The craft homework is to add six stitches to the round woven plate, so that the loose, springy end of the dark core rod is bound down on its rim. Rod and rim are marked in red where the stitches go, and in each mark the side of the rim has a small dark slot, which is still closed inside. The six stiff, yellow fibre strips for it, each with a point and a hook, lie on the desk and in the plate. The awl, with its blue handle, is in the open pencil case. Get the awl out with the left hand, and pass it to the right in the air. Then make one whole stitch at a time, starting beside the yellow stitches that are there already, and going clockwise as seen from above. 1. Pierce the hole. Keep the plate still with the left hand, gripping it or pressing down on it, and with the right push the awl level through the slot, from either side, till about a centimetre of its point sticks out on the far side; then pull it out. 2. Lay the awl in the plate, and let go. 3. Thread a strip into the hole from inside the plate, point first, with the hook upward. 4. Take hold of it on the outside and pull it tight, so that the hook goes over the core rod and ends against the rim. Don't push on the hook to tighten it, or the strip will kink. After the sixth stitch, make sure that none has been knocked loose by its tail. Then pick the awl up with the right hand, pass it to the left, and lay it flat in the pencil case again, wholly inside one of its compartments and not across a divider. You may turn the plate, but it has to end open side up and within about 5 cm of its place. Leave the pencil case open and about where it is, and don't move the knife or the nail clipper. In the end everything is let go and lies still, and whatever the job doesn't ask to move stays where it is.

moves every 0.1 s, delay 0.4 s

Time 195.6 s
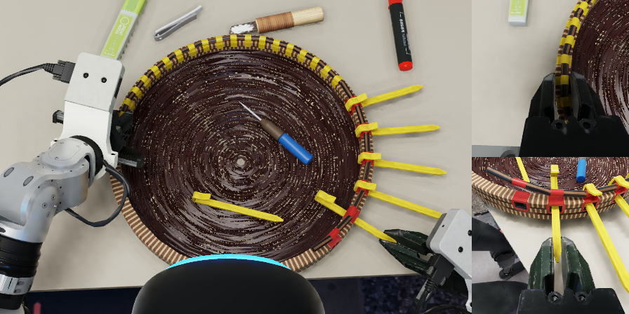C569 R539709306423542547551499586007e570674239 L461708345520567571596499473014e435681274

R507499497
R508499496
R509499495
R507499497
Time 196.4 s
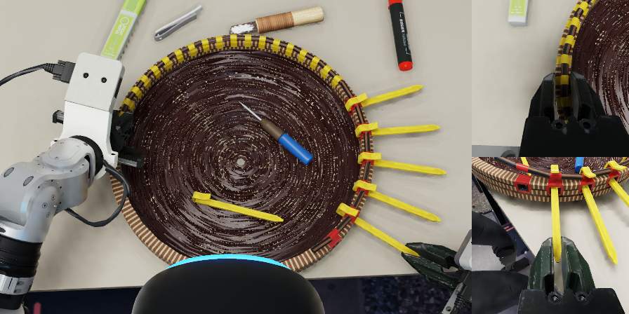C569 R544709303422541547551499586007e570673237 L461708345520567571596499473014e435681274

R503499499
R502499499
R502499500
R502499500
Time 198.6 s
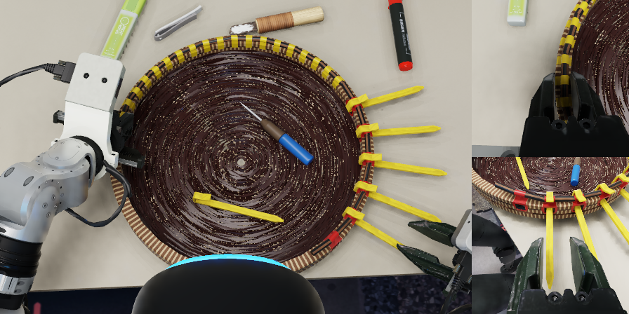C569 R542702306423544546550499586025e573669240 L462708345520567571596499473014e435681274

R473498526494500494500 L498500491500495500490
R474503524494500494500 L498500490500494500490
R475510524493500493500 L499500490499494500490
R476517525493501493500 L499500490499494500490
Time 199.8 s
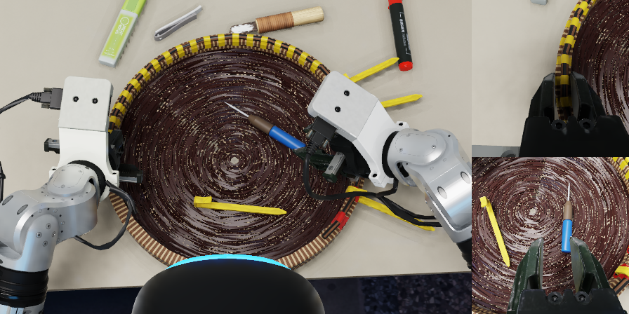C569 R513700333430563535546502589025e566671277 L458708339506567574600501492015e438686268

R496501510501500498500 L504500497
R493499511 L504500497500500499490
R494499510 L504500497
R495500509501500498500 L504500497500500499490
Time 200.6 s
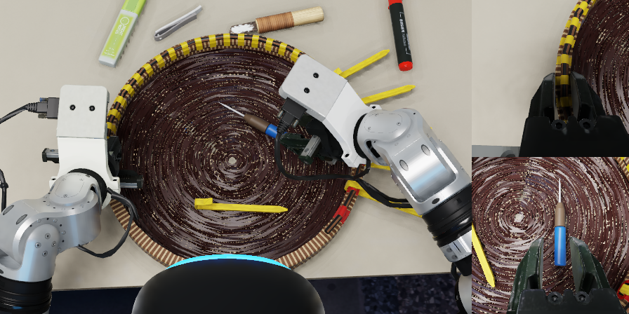C569 R509706339434568533547503588025e559671283 L457708336502567574600501497014e440688266

R498494505 L504500499
R498494504 L504500499
R498494504 L504500499
R499495504 L504500499
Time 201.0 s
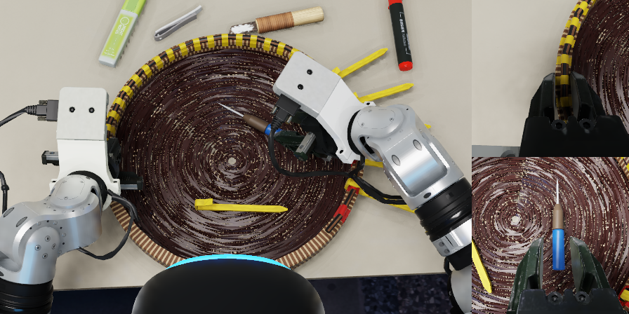C569 R508707340435569533547503588025e557671285 L457708336501567574600501498014e440688266

R499496503 L504500499
R499498501 L503500500
L502500500
L502500500
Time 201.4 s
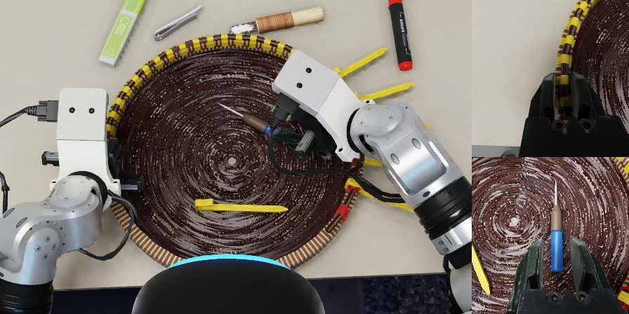C569 R508706341435569533547501588025e557671285 L457708336501567574600501498014e440688266

hold
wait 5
R498506501
R496511503
R493520506
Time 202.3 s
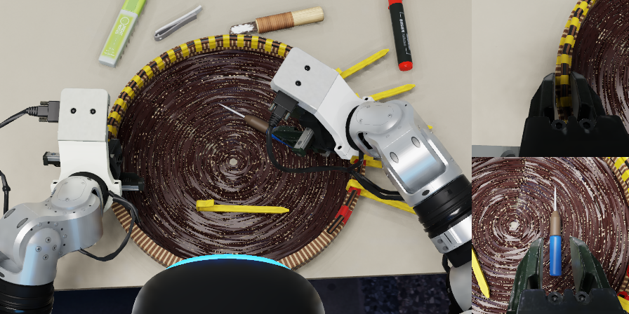C569 R507705341435568534546501589025e557671285 L457708336502567574600501497014e440688266

R493527507499501498500
R491524507
R493519508
R494512507
R496509505
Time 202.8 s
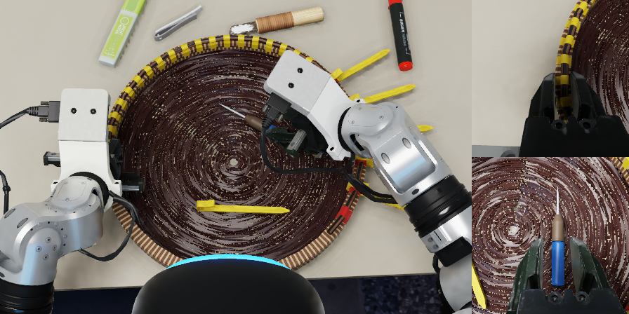C569 R505709342434568533546502589025e554672286 L457708336502567574600500497014e440688266

R499505503501501499475
R500502502501500499475
R500500501501500499487
R500501500501500500488
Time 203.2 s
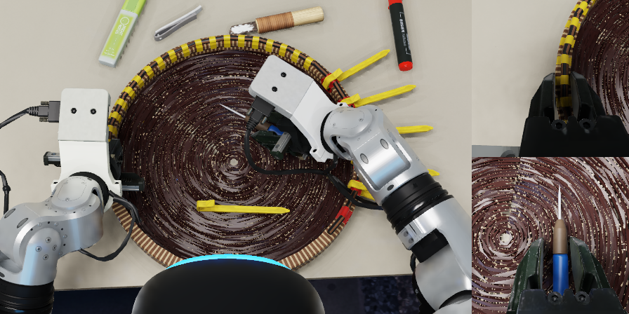C569 R502715344435569533547502588025e550674287 L457708336502567574600500497014e440688266

R500501500501500500488
hold
R504493496
R508486492
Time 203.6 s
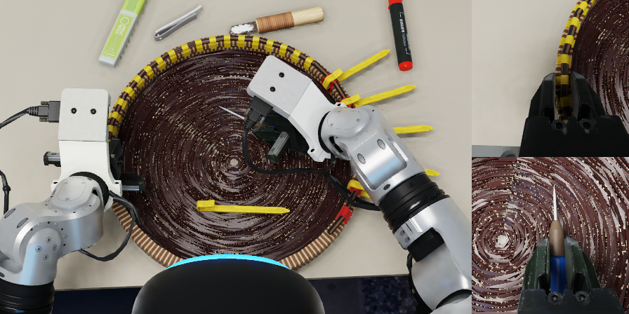C569 R501716344436569534547502588013e549674287 L457708336502567574600500497014e440688266

R518472481
R523461472
R529454466500501501490
R527452463
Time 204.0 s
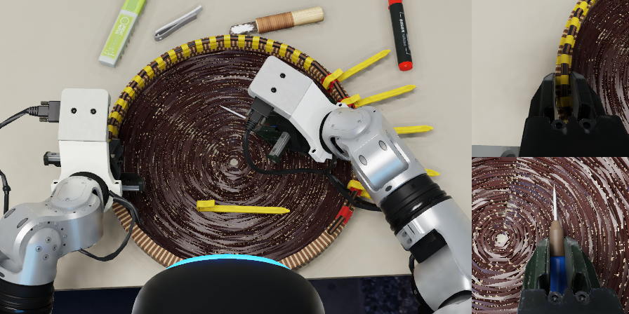C569 R503715344436569534547500588013e551674286 L457708336502567574600500497014e440688266

R527462465
R525472468
R523479472
R524485472501500502490
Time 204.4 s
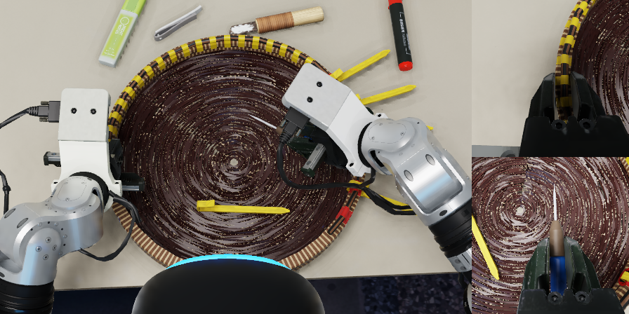C569 R513703335437570535549500587013e562671280 L457708336502567574600500497014e440688266

R526490472
R526493472502501502490
R517491484503500501490
R516497486503500501490
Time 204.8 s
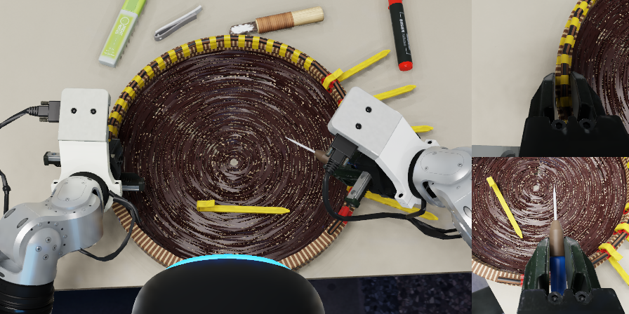C569 R523695323438570535549501587013e572666269 L457708336502567574600500497014e440688266

R520506483
R526513478
R519505488504500499490
R515505493504501499490
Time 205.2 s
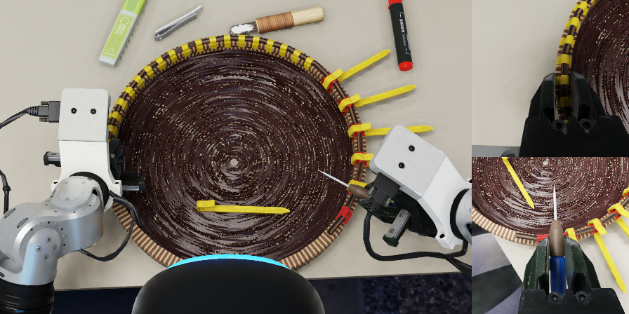C569 R531695314437569535550502586013e577663256 L457708336502567574600500497014e440688266

R513509493
R513512491
R512510492
R510509493
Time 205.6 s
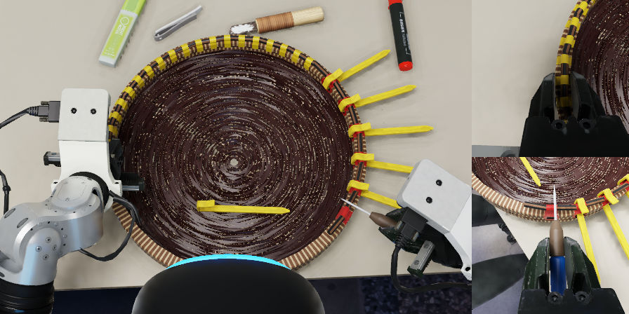C569 R537698307437569536550501586013e578662247 L457708336502567574600500497014e440688266

R509508494
R508507494
R508507494
R506508495
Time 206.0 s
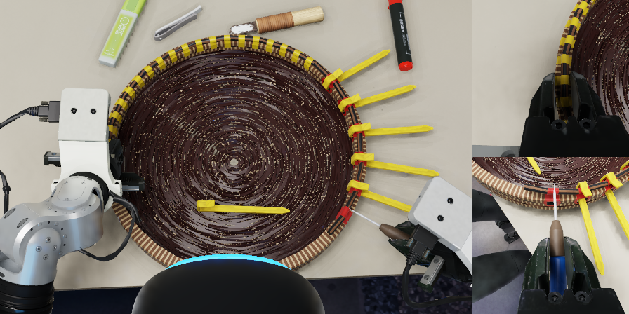C569 R540701305437568537551500586013e577663242 L457708336502567574600500497014e440688266

R505509496
R504509496
R503506496
R503504496
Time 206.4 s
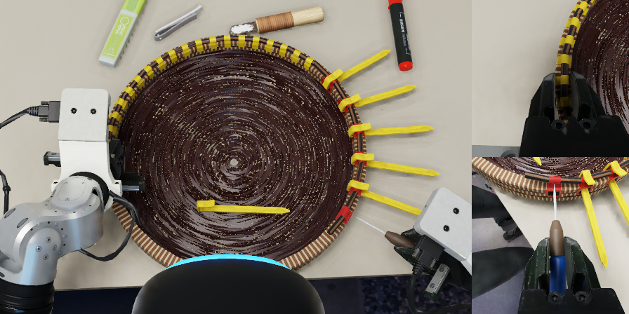C569 R542703303437568538551499586013e576663240 L457708336502567574600500497014e440688266

R503503496
R503503497
R502503497
R502502498
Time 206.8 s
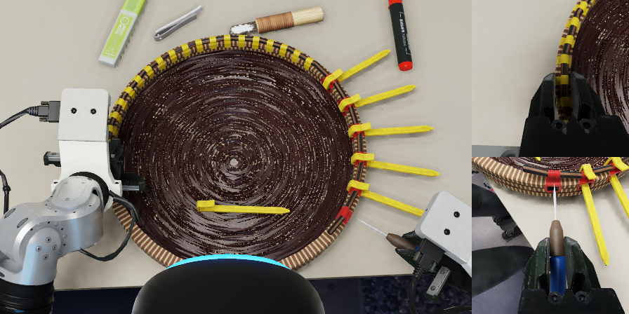C569 R542705303437568538551499586013e576664240 L457708336502567574600500497014e440688266

R502502498
hold
hold
hold
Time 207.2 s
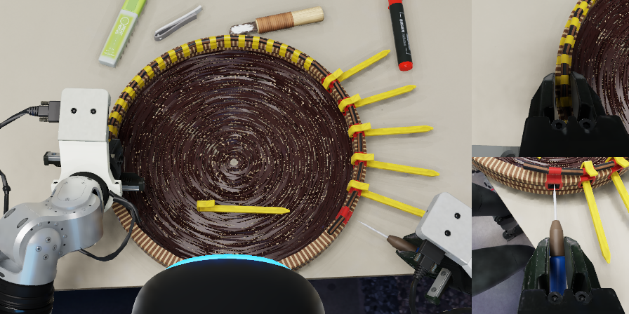C569 R542705303437568538551499586013e576663239 L457708336502567574600500497014e440688266

hold
R499502500
R499505500500501500490
R497509501499502500490
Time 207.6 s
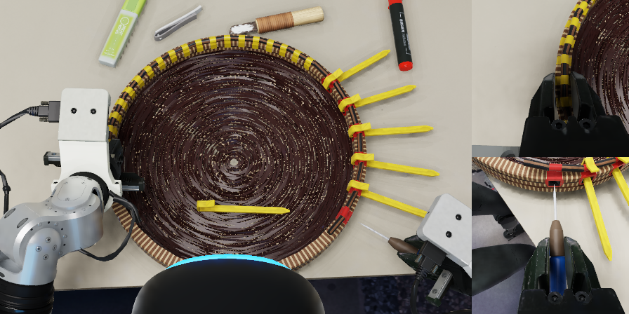C569 R543706302438569537551500586013e576663239 L457708336502567574600500497014e440688266

R495511502
R491508505
R489506506
R491503504
R490502503
R490501503
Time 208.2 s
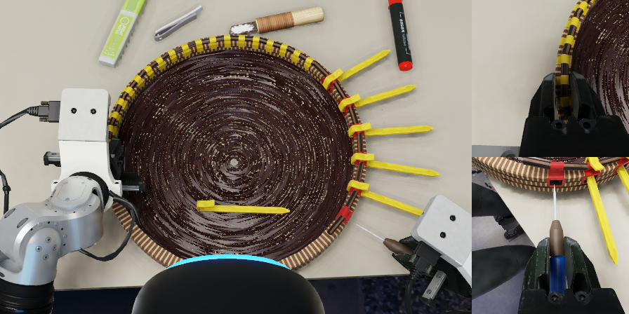C569 R541708303438568538552501585013e576665240 L457708336502567574600500497014e440688266

R489500504
R490500503
R491500502
R491500502
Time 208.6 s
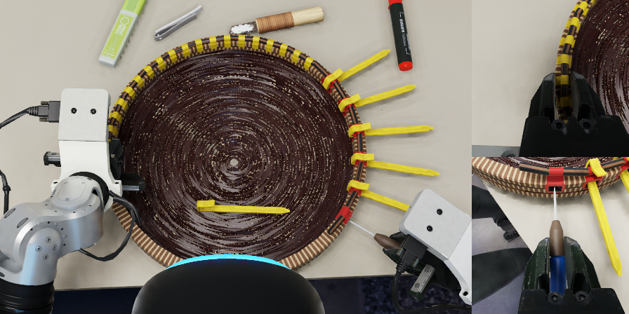C569 R539709304438569538553501585013e575666242 L457708336502567574600500497014e440688266

R490499503
R492499502
R494499501
R496500499
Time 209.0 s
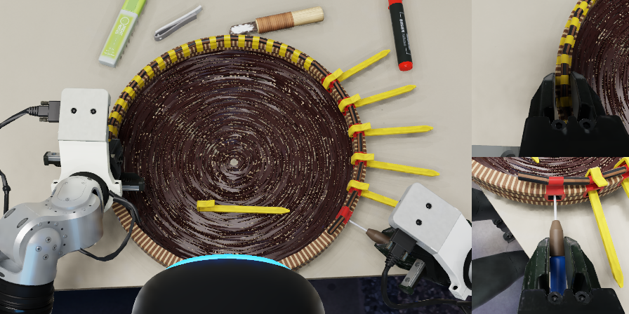C569 R537709306439570538553501585013e575667244 L457708336502567574600500497014e440688266

R496500499
R496499499
R496499499
R497499500
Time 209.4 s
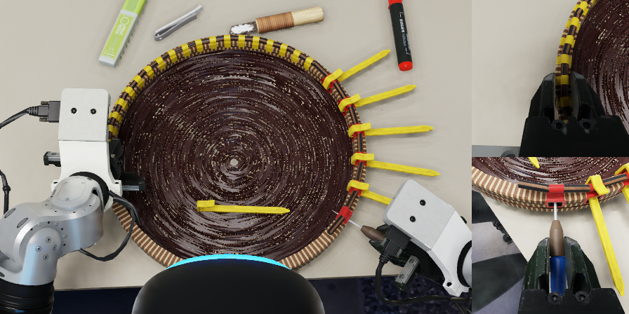C569 R536709307439569538553501585013e575668245 L457708336502567574600500497014e440688266

R498499500
hold
hold
hold
R503500497
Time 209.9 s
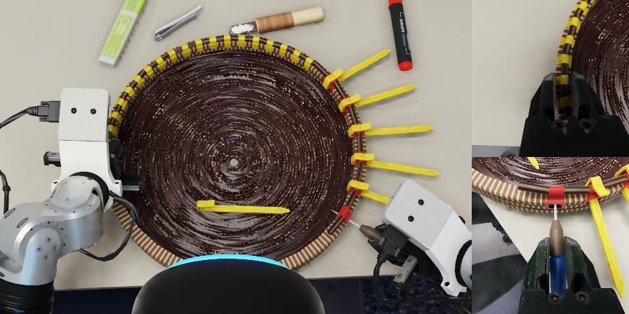C569 R535709307439569538553500585013e575668245 L457708336502567574600500497014e440688266

R507500495
R515500491
R522500489
R524494489
R524488492
R514474500502502499490
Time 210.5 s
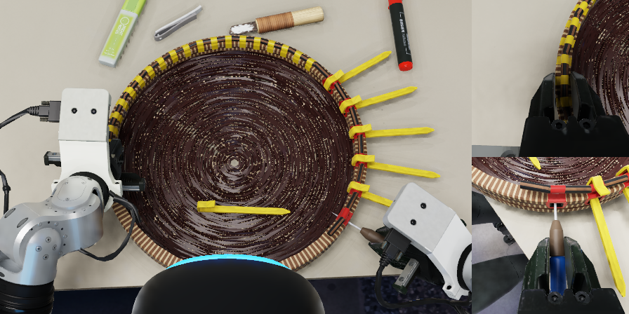C569 R536709305438569538553501585013e575667243 L457708336502567574600500497014e440688266

R505462506502502499490
R487467515501503499490
R477480521500504499490
R474492521499505499490
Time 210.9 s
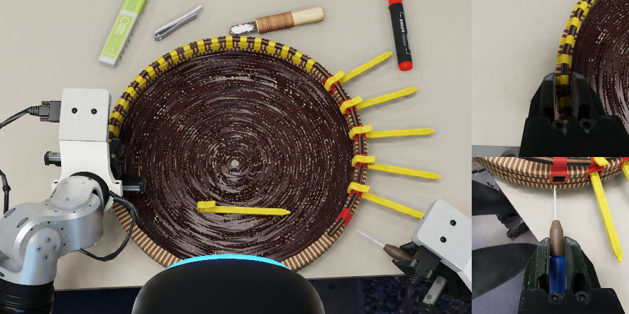C569 R543707301438569537553502585013e576664239 L458708336502567574600500497015e440688266

R474502518497506499490
R473506519497506499490
R471508521496506499490
R482510511495505498490
